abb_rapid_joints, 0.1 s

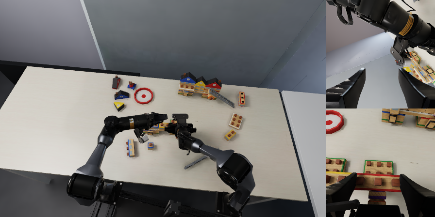R joints 58 107 -63 -61 34 95, 353 -22 111, 71 4 -70, 6 -100 0, 77. L joints -9 73 -50 88 -64 36, 278 70 302, 36 -92 -17, 24 27 -93, 56. Camera -120 43 1056, 51 3 -86, 10 -99 3
T_ROB_R: MoveAbsJ [57.9,107.3,-62.9,-60.8,33.6,95.1], vmax, fine, tool0;
T_ROB_R: g_MoveTo 77.2;
T_ROB_L: MoveAbsJ [-8.9,73.5,-50.3,87.5,-64.5,35.6], vmax, fine, tool0;
T_ROB_L: g_MoveTo 55.8;

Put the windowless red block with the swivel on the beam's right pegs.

T_ROB_R: MoveAbsJ [57.8,108.5,-63.4,-58.4,33.7,92.6], vmax, fine, tool0;
T_ROB_R: g_MoveTo 66.4;
T_ROB_L: g_MoveTo 56.0;
